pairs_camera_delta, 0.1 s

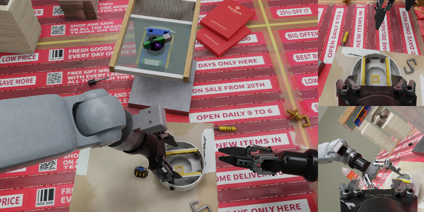R 136 104 750, -98 -11 14, 15 -10 98, 77. L 45 132 835, 52 38 77, 10 86 -50, 80. Camera 840, 0 -51 -86

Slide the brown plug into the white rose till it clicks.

R: position x=+0 y=+0 z=+0 rotation rx=+0.0 ry=+0.1 rz=+0.0 grip=-1 | L: position x=-10 y=-5 z=-16 rotation rx=-0.2 ry=+0.1 rz=+0.2 grip=+1
